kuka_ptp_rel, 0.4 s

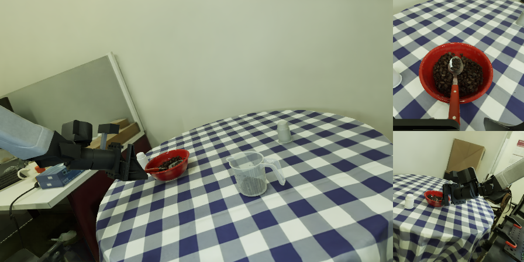R joints 24 115 63 13 31 21, 469 129 71, 82 -20 -54, -22 -97 3, 74. Camera 127 -388 334, 77 56 -30, 49 -82 -29

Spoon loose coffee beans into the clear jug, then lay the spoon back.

PTP_REL {A1 -0.07, A2 1.62, A3 1.18, A4 0.39, A5 -0.29, A6 0.29}
